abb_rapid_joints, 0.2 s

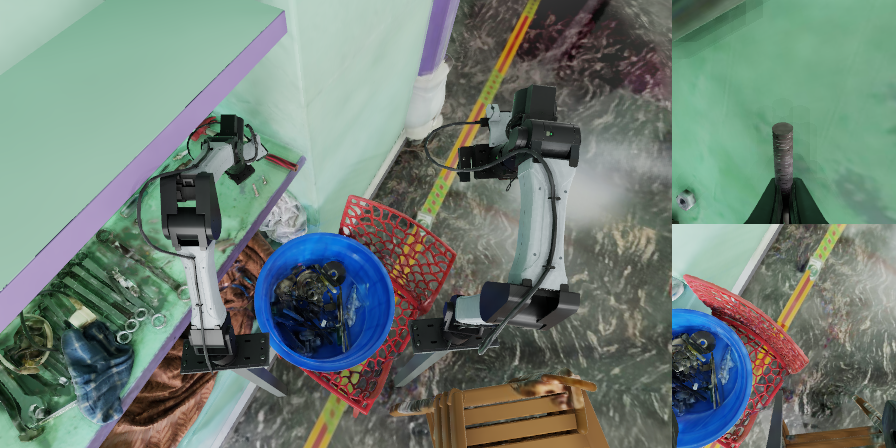R joints -14 76 98 -84 -7 -11, 269 -326 306, 48 0 -88, -2 -100 -2, 98. L joints -5 126 96 -36 -11 48, 518 266 38, 42 15 -89, -68 -60 -42, 7. Camera -194 15 946, 49 -3 -87, -8 -100 -1
T_ROB_R: MoveAbsJ [-13.7,75.8,98.3,-84.4,-6.5,-10.5], vmax, fine, tool0;
T_ROB_R: g_MoveTo 98.2;
T_ROB_L: MoveAbsJ [-5.0,126.5,96.5,-35.7,-11.0,47.9], vmax, fine, tool0;
T_ROB_L: g_MoveTo 7.1;

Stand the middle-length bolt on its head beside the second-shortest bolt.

T_ROB_L: MoveAbsJ [-6.7,116.3,83.3,-24.6,-13.6,36.4], vmax, fine, tool0;
T_ROB_L: g_MoveTo 0.0;
